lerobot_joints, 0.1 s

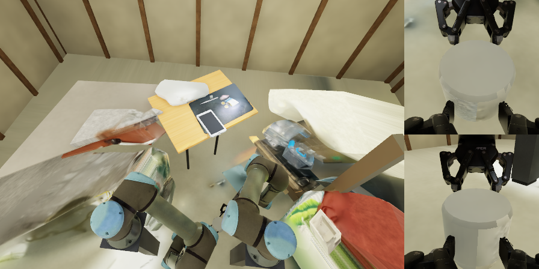R joints 68 29 62 -119 -77 11, 235 -188 117, -71 55 -44, 63 78 -5, 55. L joints -23 40 72 -219 -49 112, 157 -124 121, 52 -46 -72, -63 -78 5, 55. Camera -139 -29 1760, 56 4 -83, 11 -99 3
{"right_j1.pos": 67.8, "right_j2.pos": 29.0, "right_j3.pos": 62.3, "right_j4.pos": -118.7, "right_j5.pos": -77.1, "right_j6.pos": 11.2, "right_grip.pos": 63, "left_j1.pos": -22.6, "left_j2.pos": 39.6, "left_j3.pos": 71.6, "left_j4.pos": -218.9, "left_j5.pos": -49.4, "left_j6.pos": 112.1, "left_grip.pos": 63}

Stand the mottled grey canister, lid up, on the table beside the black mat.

{"right_j1.pos": 69.5, "right_j2.pos": 23.7, "right_j3.pos": 66.1, "right_j4.pos": -113.6, "right_j5.pos": -78.6, "right_j6.pos": 16.2, "right_grip.pos": 63, "left_j1.pos": -20.1, "left_j2.pos": 36.7, "left_j3.pos": 76.8, "left_j4.pos": -228.5, "left_j5.pos": -49.1, "left_j6.pos": 113.1, "left_grip.pos": 62}
